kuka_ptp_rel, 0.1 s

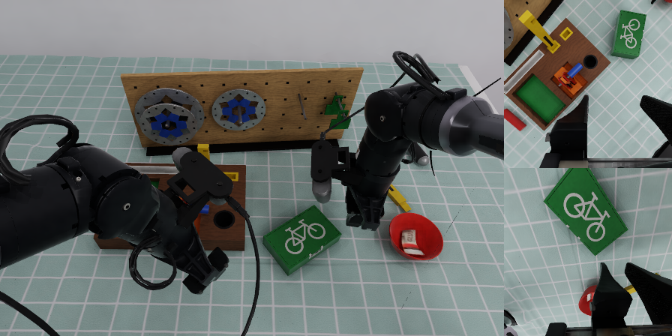R joints 23 111 -79 2 59 -62, 351 -150 55, 1 3 -100, 99 -13 0, 36. L joints -41 83 -53 -4 42 11, 252 97 109, 24 -25 -94, -72 -70 1, 87. Camera 34 32 551, 63 -2 -78, 0 -100 3

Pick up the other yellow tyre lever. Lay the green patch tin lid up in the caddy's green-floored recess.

R: PTP_REL {A1 -0.88, A2 0.48, A3 -0.55, A4 0.12, A5 0.00, A6 1.73}
R: GRIP(35.9)
L: PTP_REL {A1 -1.12, A2 2.91, A3 -2.37, A4 -0.02, A5 -0.30, A6 -0.09}
L: GRIP(88.1)
